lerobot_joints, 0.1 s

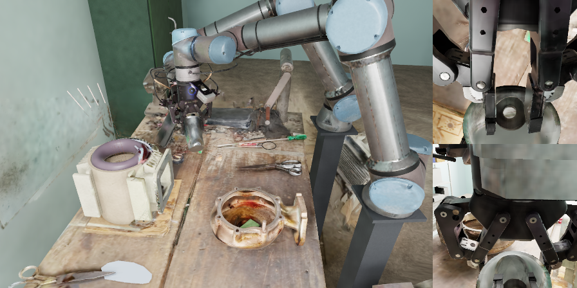R joints 80 -55 80 -70 -33 40, 618 3 190, -24 89 -39, 97 26 0, 24. L joints 57 -65 83 -102 -85 -138, 606 46 169, -4 14 -99, -97 -26 1, 64. Camera 555 996 713, -2 -84 -53, -100 3 0
{"right_j1.pos": 80.3, "right_j2.pos": -55.1, "right_j3.pos": 80.4, "right_j4.pos": -70.1, "right_j5.pos": -32.8, "right_j6.pos": 40.2, "right_grip.pos": 28, "left_j1.pos": 56.9, "left_j2.pos": -65.2, "left_j3.pos": 83.5, "left_j4.pos": -102.0, "left_j5.pos": -85.0, "left_j6.pos": -137.5, "left_grip.pos": 74}

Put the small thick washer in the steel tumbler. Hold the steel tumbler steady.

{"right_j1.pos": 80.4, "right_j2.pos": -54.9, "right_j3.pos": 80.4, "right_j4.pos": -70.1, "right_j5.pos": -32.6, "right_j6.pos": 40.3, "right_grip.pos": 0, "left_j1.pos": 56.9, "left_j2.pos": -65.3, "left_j3.pos": 83.6, "left_j4.pos": -102.3, "left_j5.pos": -85.1, "left_j6.pos": -137.4, "left_grip.pos": 28}
